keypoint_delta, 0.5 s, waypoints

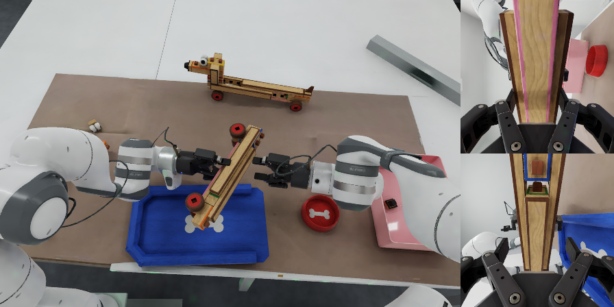R 86 773 409, -96 16 24, 15 99 -8, 85. L 15 782 413, 96 -17 -22, 15 98 -9, 64. Camera 975, 2 86 51, 100 -2 0

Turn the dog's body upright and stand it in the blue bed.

R472504506499497501502506499 L501503503494459503506538496
